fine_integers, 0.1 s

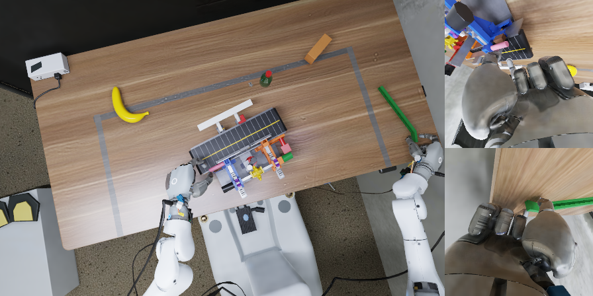R 355 -650 13, 51 -11 -86, 17 98 -2, 32, tips -63 -144 230, -61 -184 230, -28 -145 132, -7 -147 129, 13 -153 122. L 450 132 155, 2 -49 -87, 93 33 -16, 20, tips -65 152 216, -65 180 218, -33 152 123, -12 154 120, 8 159 113. Camera 404 98 1133, 10 -3 -99, -28 -96 0
35475,-64974,1275,2208,25899,-891,3209,-6303,-14351,23009,-6062,-18393,22984,-2824,-14534,13190,-713,-14677,12903,1267,-15275,12191,45020,13152,15488,15594,22984,-5782,2008,-6510,15185,21632,-6511,18042,21761,-3261,15166,12272,-1170,15371,12039,825,15942,11321

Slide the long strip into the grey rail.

35596,-64966,1201,2292,25898,-911,0,-5643,-15503,22614,-5507,-16837,22475,-2824,-14534,13190,-713,-14676,12904,1267,-15276,12191,44993,13133,15479,15600,22979,-5786,2181,-6512,15193,21628,-6478,17958,21735,-3266,15178,12255,-1170,15371,12039,825,15942,11320
